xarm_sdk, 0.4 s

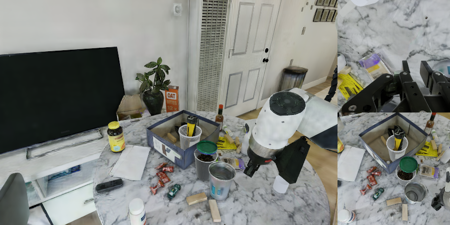R 397 70 124, 18 -30 -94, -1 95 -31, 23. Camera 267 607 601, 65 -62 -45, -70 -71 -2
arm.set_servo_cartesian([397.1, 69.7, 123.6, -161.8, 9.6, -176.3])
arm.set_gripper_position(223)

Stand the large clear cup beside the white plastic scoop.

arm.set_servo_cartesian([431.5, 83.0, 179.7, -161.9, 9.3, -176.5])
arm.set_gripper_position(218)
